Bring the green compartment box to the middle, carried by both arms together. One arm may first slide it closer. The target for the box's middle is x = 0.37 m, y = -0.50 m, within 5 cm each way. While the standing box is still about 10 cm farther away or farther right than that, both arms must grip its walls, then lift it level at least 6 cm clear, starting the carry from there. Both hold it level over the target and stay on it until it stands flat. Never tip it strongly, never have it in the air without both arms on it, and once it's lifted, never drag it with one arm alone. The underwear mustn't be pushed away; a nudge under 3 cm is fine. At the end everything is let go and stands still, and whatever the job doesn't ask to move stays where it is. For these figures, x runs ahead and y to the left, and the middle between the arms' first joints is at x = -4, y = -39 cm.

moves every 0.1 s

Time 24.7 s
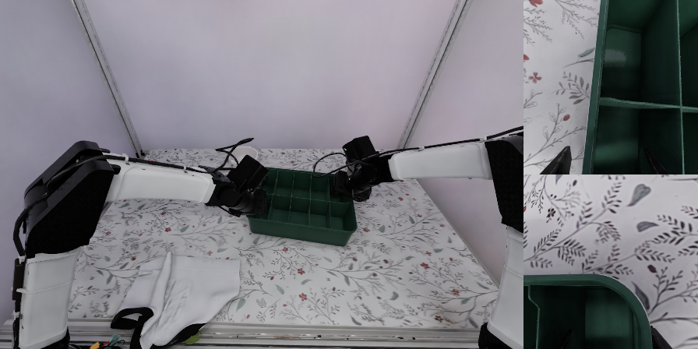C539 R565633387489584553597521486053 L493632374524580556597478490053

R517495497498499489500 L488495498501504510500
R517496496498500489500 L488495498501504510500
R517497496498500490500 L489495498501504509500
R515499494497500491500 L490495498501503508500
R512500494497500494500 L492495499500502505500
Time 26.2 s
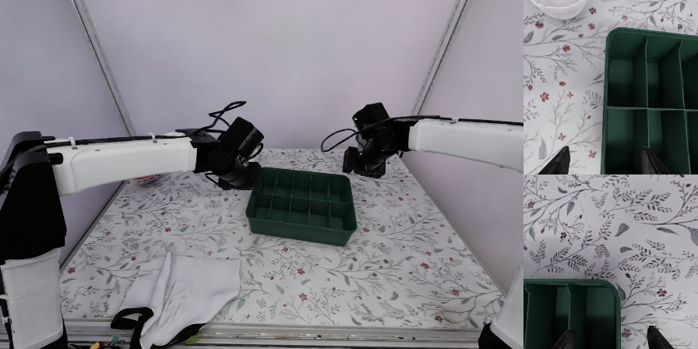C539 R570612387497585553599511487055 L489609375520580557598486485054

R503499495 L496506497497499501500
R502497499 L499504499
R501496500501501503500 L500502501
R500496501501501503500 L501502501
R500495500501501503500 L501502501
R500495500501501503500 L501502501
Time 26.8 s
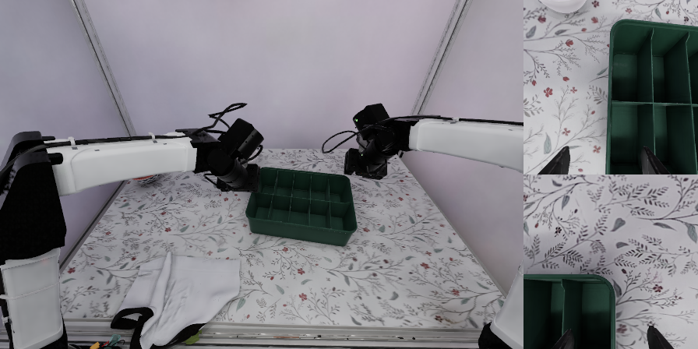C539 R571612386498586550599509487055 L488610374518581555598488485054

R499496500501501503500 L501502501
R498497500501500503500 L501502501
R498500500 L501502501
R498502500 L502502500
R499503500 L502501500
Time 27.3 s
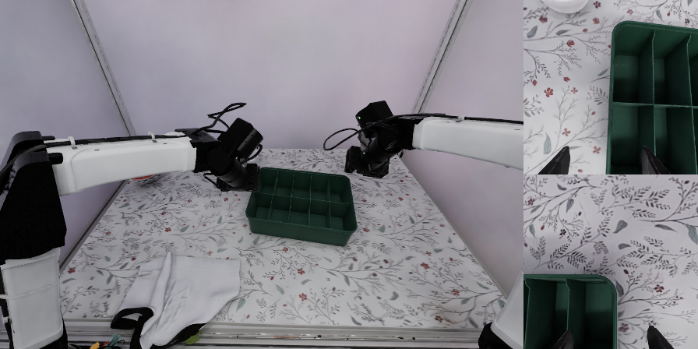C539 R571611386496586551599512488055 L487610374518581556598487487054

R499503500 L502502500
R500503500 L502502499
R500503500 L501502499
R500503500 L501503499
R500502500 L500503499
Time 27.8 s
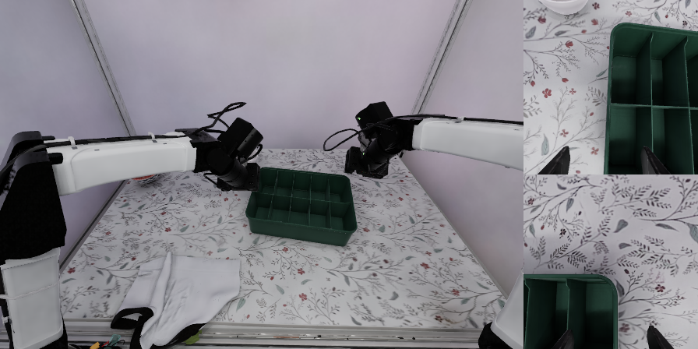C539 R571611386496586551598512487055 L488609375519581556598486487054

L500503499
L500503499
L499503499
L499502499
L499503499
L499502499
L499502499
L499502499
L499502499
L500502499
hold
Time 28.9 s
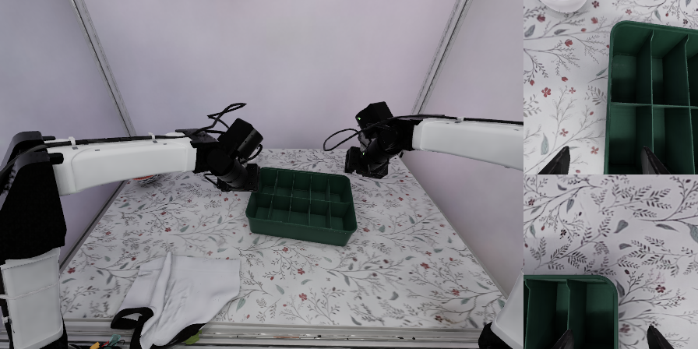C539 R571611386496586551598513487055 L488610374519581555598486487054

hold
hold
hold
hold
hold
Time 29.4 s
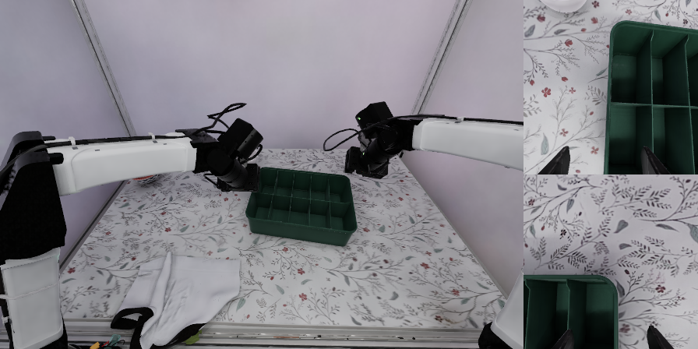C539 R571611386496586551598513487055 L488610374519581555598486487054

done
